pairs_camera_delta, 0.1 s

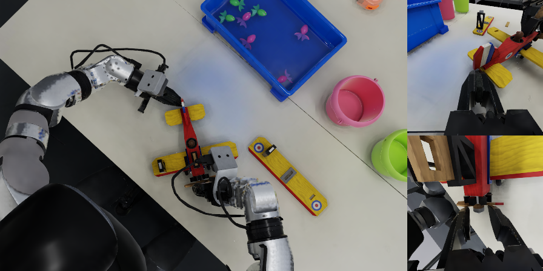R -2 116 846, -51 3 86, 85 -10 51, 35. L -59 -76 886, 83 42 36, -40 91 -13, 0. Camera 905, 0 -13 -99

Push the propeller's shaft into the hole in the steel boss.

R: grip=+1 | L: position x=+0 y=+0 z=+0
